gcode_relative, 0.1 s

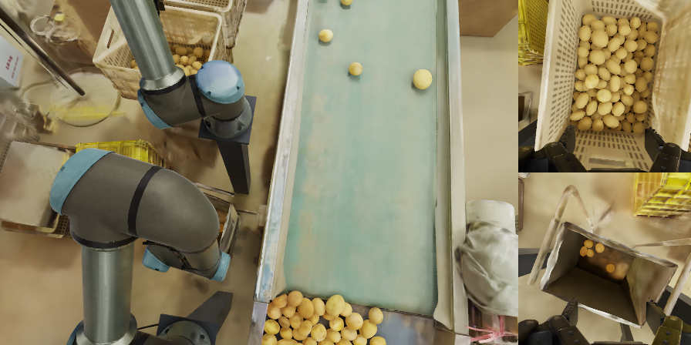R -84 9 360, -1 0 -100, -26 97 0, 74. L -337 741 466, 0 -1 -100, -9 100 -1, 75. Camera 162 -72 1526, -4 25 -97, 99 15 0

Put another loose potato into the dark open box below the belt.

M2
